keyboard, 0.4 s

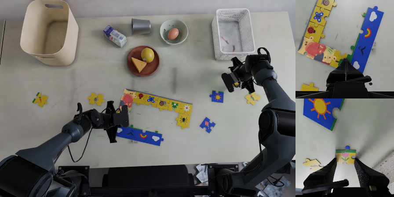R 406 820 263, 17 98 5, -37 1 93, 50. L -113 820 72, 35 94 5, 11 1 -99, 0. Camera 834, 0 98 21, 100 0 0

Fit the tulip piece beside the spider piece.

R> a1 r22 s1 i1 q1 x2
